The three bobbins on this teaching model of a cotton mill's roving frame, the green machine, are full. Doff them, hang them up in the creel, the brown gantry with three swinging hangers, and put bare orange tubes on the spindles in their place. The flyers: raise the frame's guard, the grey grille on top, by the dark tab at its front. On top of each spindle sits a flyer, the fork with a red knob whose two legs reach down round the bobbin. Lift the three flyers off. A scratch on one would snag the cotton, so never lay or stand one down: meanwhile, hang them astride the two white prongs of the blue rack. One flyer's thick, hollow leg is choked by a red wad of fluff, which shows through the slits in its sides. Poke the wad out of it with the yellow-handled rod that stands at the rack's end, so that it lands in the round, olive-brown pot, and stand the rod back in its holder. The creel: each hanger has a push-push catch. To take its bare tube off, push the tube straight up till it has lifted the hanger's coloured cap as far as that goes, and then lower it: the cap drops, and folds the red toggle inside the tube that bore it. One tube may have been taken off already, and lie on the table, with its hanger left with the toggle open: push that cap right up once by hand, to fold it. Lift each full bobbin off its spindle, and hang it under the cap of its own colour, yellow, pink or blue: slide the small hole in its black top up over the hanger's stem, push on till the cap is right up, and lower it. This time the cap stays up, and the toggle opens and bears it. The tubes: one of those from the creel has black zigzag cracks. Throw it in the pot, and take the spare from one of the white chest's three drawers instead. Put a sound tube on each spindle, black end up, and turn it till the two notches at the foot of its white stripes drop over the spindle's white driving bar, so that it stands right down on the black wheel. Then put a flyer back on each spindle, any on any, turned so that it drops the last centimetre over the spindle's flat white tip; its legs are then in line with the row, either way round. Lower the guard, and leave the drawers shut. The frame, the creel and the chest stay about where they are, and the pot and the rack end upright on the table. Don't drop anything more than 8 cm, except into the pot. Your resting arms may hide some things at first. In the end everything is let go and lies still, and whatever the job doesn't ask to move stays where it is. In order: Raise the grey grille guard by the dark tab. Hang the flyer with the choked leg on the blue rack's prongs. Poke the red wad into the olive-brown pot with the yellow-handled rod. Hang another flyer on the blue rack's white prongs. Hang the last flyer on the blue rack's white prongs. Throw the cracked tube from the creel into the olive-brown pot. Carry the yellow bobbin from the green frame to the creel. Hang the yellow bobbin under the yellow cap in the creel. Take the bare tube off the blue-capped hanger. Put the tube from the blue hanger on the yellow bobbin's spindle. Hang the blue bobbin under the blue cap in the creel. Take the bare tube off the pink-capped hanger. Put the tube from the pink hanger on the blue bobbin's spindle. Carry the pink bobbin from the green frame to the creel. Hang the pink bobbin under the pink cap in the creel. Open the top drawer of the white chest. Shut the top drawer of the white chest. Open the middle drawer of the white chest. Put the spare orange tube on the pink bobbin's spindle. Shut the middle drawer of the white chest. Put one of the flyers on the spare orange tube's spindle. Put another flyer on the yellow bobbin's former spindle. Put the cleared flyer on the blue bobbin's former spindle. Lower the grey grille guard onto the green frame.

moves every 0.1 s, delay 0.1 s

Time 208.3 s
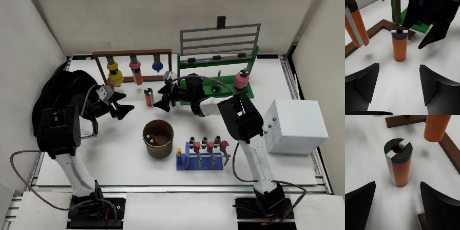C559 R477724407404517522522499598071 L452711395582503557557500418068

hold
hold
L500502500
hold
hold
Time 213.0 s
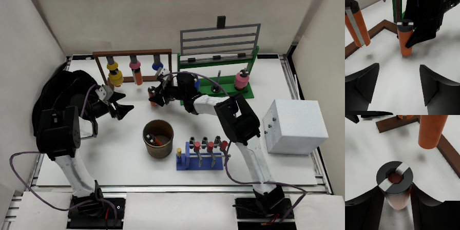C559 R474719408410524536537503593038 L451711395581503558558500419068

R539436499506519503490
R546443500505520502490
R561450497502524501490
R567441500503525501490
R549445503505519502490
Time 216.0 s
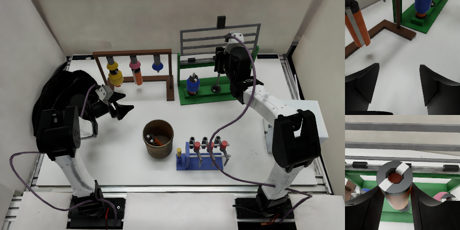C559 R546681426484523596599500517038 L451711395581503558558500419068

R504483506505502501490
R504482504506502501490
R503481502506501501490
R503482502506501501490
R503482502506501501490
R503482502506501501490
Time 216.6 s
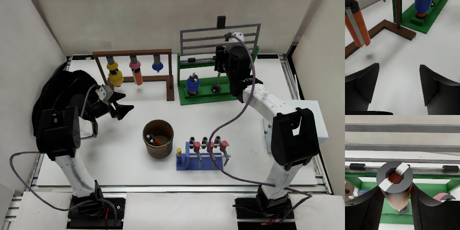C559 R546681427484522596599500516038 L451711395581503558558500419068

R502483501505501501490
R502486501504501501490
R501488500503500501490
R501491499
R500493498
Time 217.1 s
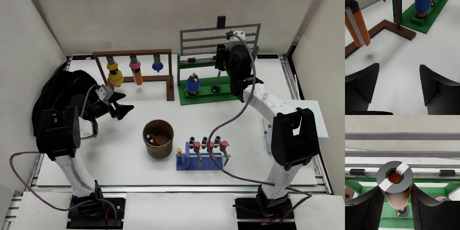C559 R547678428485519597599501515038 L451711395581503558558500419068

R500495498
R499495498
R499496498
R499497498
hold
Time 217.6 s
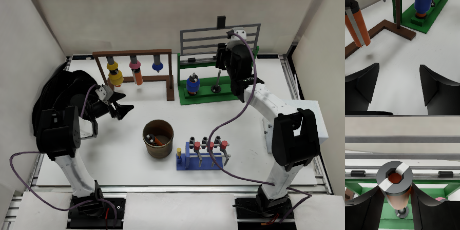C559 R547677428486518597599501515038 L451711395581503558558500419068

R499502499
R499503500
R499503500
R499503500
R499503500
R499503500
R500503500
R500503500
R500503500
R500508499
R500513499500500499490
R501520498
R502526498
R502530498
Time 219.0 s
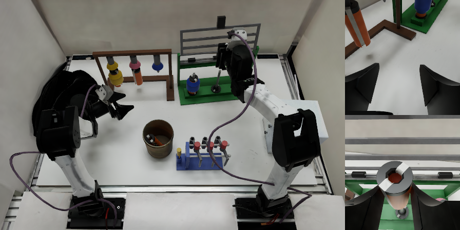C559 R547678428485517598599501515038 L451711395581503558558500419068

R501528499
R501527500
R501530500
R500537501
R500544502
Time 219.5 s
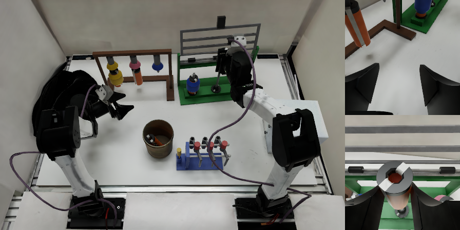C559 R547682427485515598599501515038 L451711395581503558558500419068

R500551502
R500552501
R500544501
R500537501
R500531501
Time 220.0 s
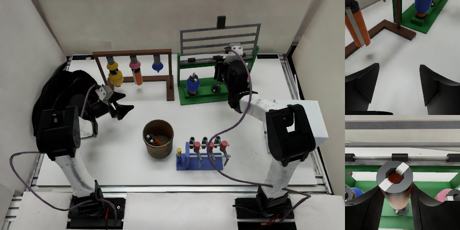C559 R547694427485517598599501515038 L451711395581503558558500419068

R501530500
R501532499
R501531498
R501531498
R501531498
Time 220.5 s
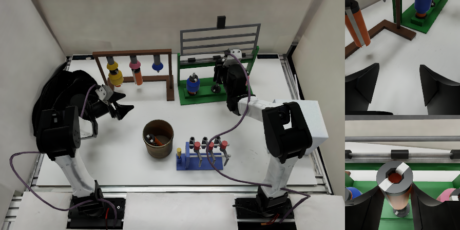C559 R547697428485515598599501515038 L451711395581503558558500419068

R501531498
R502530497497500498490
R502527497497500498490
R501524497497500498490
R501522497497500498490
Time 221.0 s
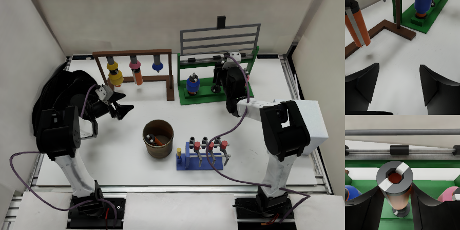C559 R547699428485514598599501515038 L451711395581503558558500419068

R501523497497500498490
R502524497497500498490
R502522497497500498490
R501515498
R501503500
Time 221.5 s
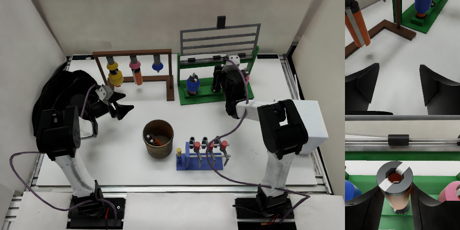C559 R547707427486518597599501515038 L451711395581503558558500419068

R500495501
R500495501
R500496500
R500497500
R500497500
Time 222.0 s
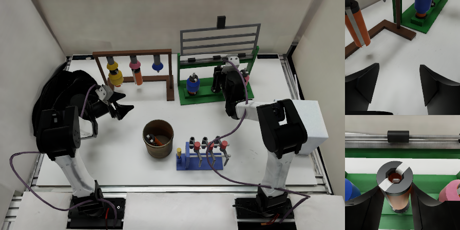C559 R547706427485517597599500515038 L451711395581503558558500419068

R500498500
R500498500
R500498500
R500498500
R500498500
R500498500
R500498500
R500498500
R500498500
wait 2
R500498500
R500501500500500500508
R501504500
R500508500
R500511500
R501515500
R501521499
